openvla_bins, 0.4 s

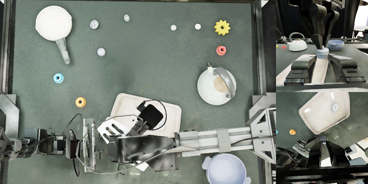R -39 140 717, -3 12 99, 74 67 -6, 8. L -46 146 748, 100 -1 -5, 1 99 -11, 24. Camera 856, 3 -11 -99

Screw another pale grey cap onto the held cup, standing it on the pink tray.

127 127 128 128 128 127 0 128 128 128 128 128 128 255
